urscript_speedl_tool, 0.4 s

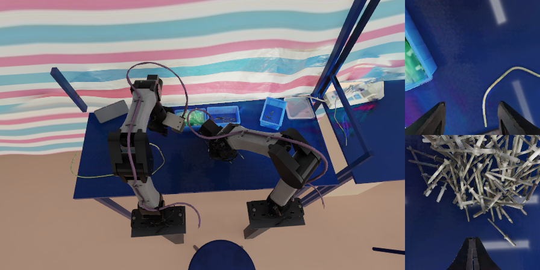R 54 923 410, -3 98 20, 100 2 1, 0. L -161 821 474, 16 99 -4, -32 2 -95, 44. Camera 973, -2 88 48, 100 2 0

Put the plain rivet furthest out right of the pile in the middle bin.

speedl(in_tool([-0.001, -0.001, 0.004, 0.00, 0.00, 0.00]), a=5) # right
rq_move(255) # right
speedl(in_tool([0.000, 0.000, 0.000, 0.00, 0.00, 0.00]), a=5) # left
rq_move(128) # left
